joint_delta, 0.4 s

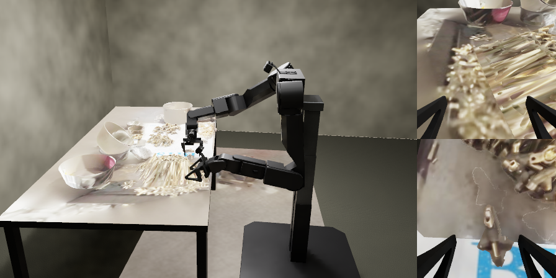R joints -54 23 56 -46 1 77 -1, 490 -146 14, -10 57 -82, 99 15 -1, 78. L joints -5 -5 1 105 6 -1 -33, 437 220 76, 92 -3 -39, -3 -100 1, 99. Camera 145 1778 819, 12 -93 -34, -99 -13 0

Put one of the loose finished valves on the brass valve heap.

R482496561515477470479501
